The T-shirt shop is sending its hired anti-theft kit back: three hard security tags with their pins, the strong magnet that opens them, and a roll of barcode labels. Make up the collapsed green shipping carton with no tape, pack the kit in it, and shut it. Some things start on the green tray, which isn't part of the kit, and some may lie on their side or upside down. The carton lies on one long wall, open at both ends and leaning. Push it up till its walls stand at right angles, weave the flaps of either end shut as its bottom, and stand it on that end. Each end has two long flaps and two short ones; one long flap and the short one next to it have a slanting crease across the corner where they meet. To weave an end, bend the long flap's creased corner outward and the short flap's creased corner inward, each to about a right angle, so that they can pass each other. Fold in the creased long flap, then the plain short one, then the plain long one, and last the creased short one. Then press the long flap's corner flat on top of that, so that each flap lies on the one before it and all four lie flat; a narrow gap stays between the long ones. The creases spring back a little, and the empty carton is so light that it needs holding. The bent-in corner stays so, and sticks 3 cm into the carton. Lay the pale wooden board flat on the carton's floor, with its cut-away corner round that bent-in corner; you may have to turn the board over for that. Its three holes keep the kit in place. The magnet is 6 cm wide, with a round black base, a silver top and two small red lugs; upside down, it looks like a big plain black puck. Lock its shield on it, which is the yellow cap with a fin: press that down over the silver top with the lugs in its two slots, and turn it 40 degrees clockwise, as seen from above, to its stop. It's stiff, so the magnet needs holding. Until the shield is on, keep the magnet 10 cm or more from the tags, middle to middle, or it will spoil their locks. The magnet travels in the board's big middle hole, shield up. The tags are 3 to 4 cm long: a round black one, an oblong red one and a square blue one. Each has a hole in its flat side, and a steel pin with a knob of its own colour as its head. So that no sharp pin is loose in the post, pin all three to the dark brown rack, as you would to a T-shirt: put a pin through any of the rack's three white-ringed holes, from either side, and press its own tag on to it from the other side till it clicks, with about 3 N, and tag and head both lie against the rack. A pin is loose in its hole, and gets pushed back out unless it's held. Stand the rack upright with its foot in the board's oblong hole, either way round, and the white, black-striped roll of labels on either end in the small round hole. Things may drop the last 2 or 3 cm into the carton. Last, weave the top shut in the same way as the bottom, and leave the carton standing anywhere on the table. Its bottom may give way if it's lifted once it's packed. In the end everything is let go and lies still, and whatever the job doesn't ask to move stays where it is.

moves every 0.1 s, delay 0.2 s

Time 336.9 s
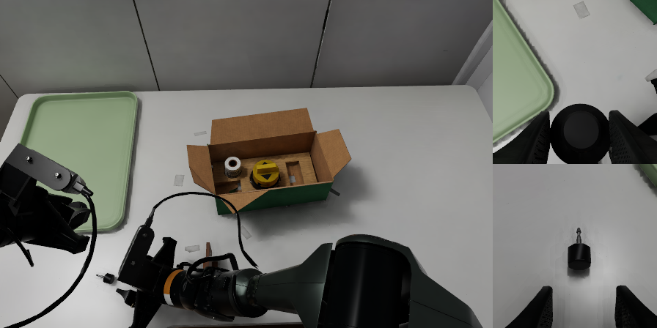C558 R443667290421558521525500597036 L437625306528582549587500450032

R499497501
R499498500
hold
hold
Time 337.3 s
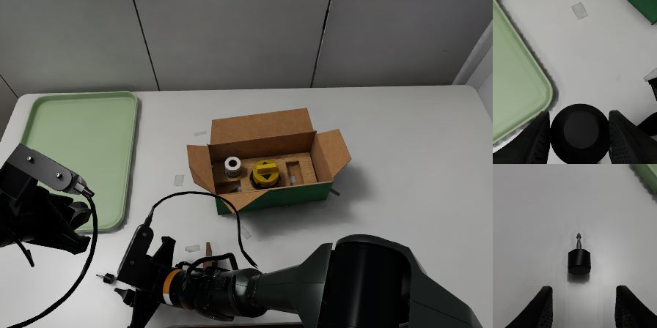C558 R443667291420557521525500597036 L437625306528582549586500450032

hold
R493503502
R487506504
R484509504
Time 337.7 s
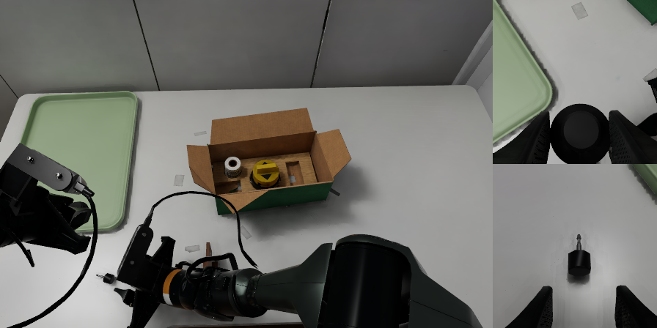C558 R442666291420556521525499597036 L437625305528582549587500450032

R488512503
R491513502
R494512501
R495512500499500497491
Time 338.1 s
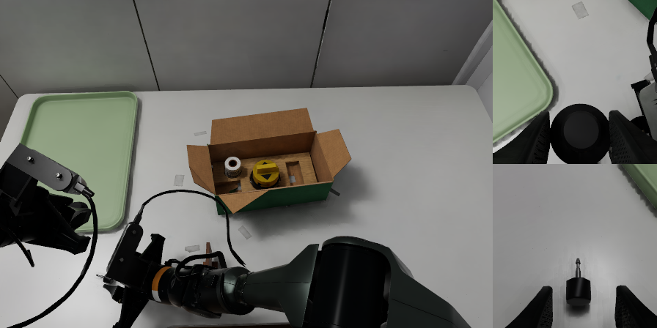C558 R436667292419554521525499597036 L437625305528582549587500450032

R496511500499500498491
R496511500499500498495
R496511500
R498509500499500498480
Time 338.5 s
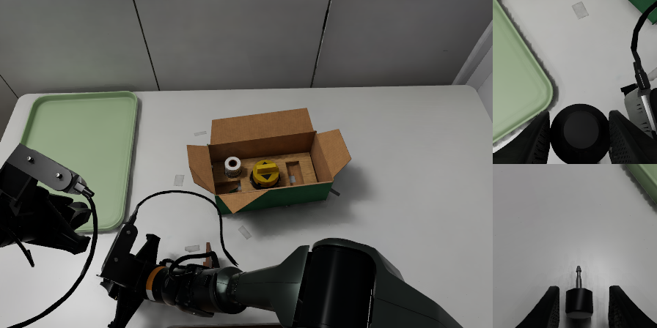C558 R434669293419555521525499597028 L437625305528582549587500450032

R500508499499500497480
R501507499499500497490
R504510498499500496500
R504510498499500496500
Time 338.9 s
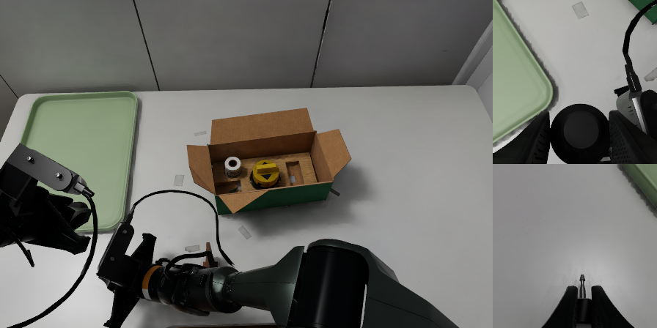C558 R432669294418553522525499597007 L437625305528582549587500450032

R504510498499500496500
R504510498499501497500
R504510498499500497500
R504509498
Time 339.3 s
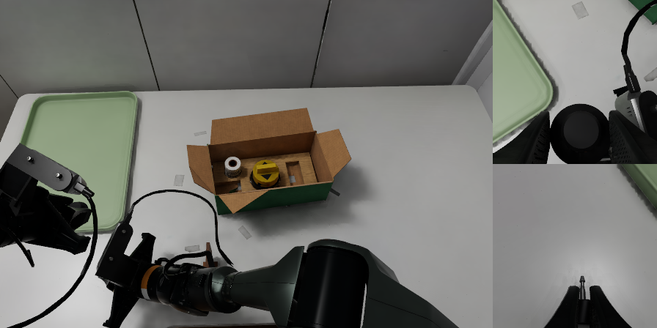C558 R432669294419554522525499597006 L437625305528582549587500450032

R504509498
R504508498
R504508498
R504508498
R504507499
R503506499
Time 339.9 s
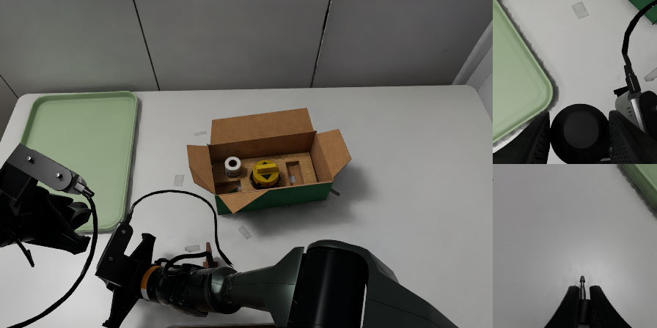C558 R432669294419554522525499597006 L437625305528582549587500450032

R503506499
R503505499
R502505499
R502505499
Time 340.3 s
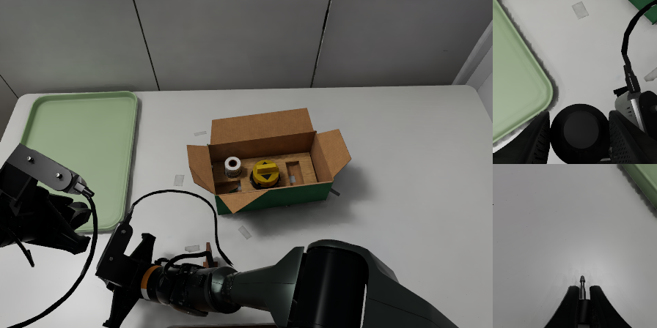C558 R432669294419554522525499597006 L437625305528582549587500450032

R502505499
R502504499
R502504499
R502504499
R502504499
R502503499
R502503499
R501503499
R501502500
R501502500
R501502499
R501502500
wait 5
R501502500
R501493500
R501485499
R501486500
R500487500
R498488501500500501528
R498488501500500502528
R495485502501501503517
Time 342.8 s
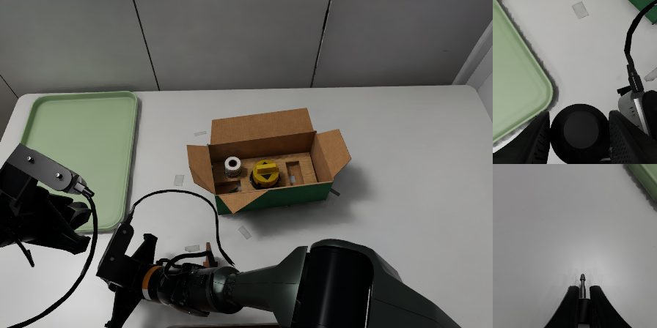C558 R434670293421557521525499597017 L437625305528582549587500450032

R488474504503500507500
R488475503503500507500
R489476503502500507500
R490477504502500506500
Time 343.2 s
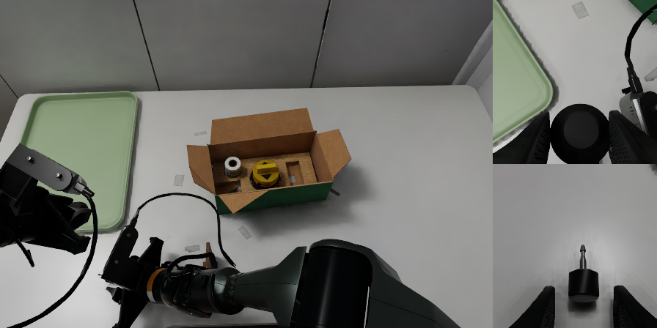C558 R436673292424561520525499597033 L437625305528582549587500450032

R491483505502500506500
R492490505501501505500
R494499503501501504500
R496504502
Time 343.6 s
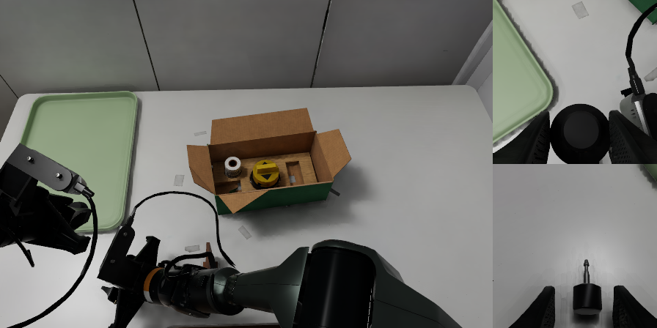C558 R434670292421558521525499597033 L437625305528582549587500450032

R498507502
R499509502
R498510502
R498507501
